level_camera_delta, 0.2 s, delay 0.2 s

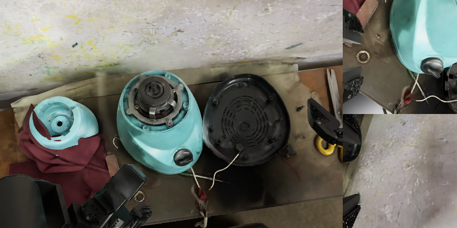R 326 612 288, -45 25 86, 88 -2 47, 82. L -86 754 72, 28 90 32, 73 1 -68, 42. Camera 806, 0 94 35, 100 0 0

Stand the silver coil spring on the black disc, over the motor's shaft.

L510528508500500500501
